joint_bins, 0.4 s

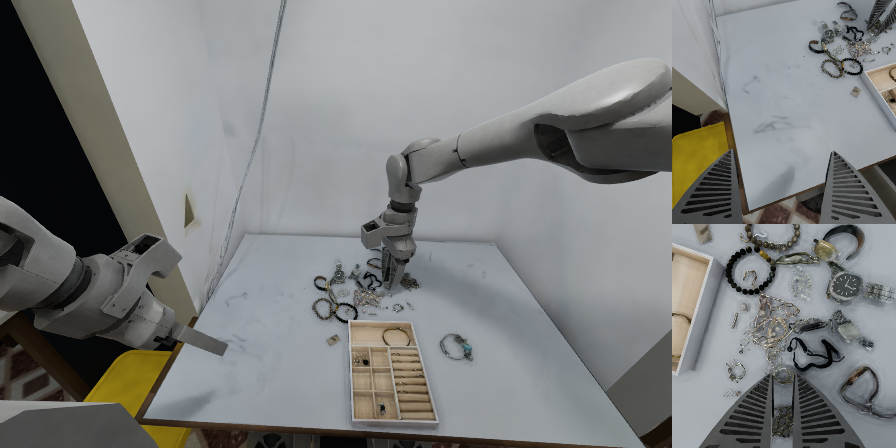R joints 16 -17 -132 -66 37 -15 60, 328 -132 30, -1 0 -100, 94 33 -1, 26. L joints 154 75 -73 -143 -132 65 48, 62 274 145, 38 -14 -91, -35 -94 0, 119. Base. Camera -236 23 577, 85 0 -53, 1 -100 2

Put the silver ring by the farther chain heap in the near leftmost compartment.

158 112 128 68 143 91 116 40 128 128 128 128 128 128 128 252 128 128 128
